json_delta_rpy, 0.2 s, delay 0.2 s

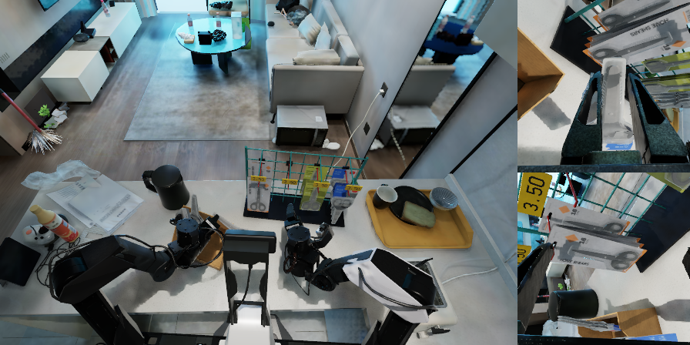R 352 -126 310, 92 0 -39, -35 -42 -84, 101. L 355 140 281, 86 -27 -42, 18 -63 76, 19. Camera -43 -19 1051, 62 2 -79, 6 -100 1

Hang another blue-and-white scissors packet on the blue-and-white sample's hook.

{"right": {"position": {"x": -5.1, "y": 9.8, "z": -7.7}, "rotation": {"roll": 6.1, "pitch": 1.2, "yaw": -1.7}}, "left": {"position": {"x": 1.8, "y": -5.7, "z": -3.6}, "rotation": {"roll": -6.8, "pitch": 2.3, "yaw": 3.5}, "grip": 0.00}}
